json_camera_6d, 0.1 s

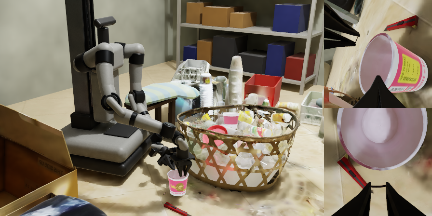R 97 310 1664, 2 96 30, 93 -12 35, 20. L 56 301 1771, 34 58 -74, -55 76 34, 0. Camera 996, 0 -94 -34
{"right": {"position": [0.097, 0.310, 1.664], "rotation": [-0.370, -0.269, 0.889, 0.929, -0.125, 0.349], "gripper": 0.020}, "left": {"position": [0.056, 0.301, 1.771], "rotation": [-0.762, -0.288, -0.580, -0.548, 0.763, 0.342], "gripper": 0.000}}

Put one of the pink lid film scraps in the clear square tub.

{"right": {"position": [0.098, 0.298, 1.655], "rotation": [-0.369, -0.267, 0.890, 0.929, -0.126, 0.347], "gripper": 0.017}, "left": {"position": [0.056, 0.301, 1.771], "rotation": [-0.763, -0.288, -0.579, -0.548, 0.763, 0.343], "gripper": 0.000}}
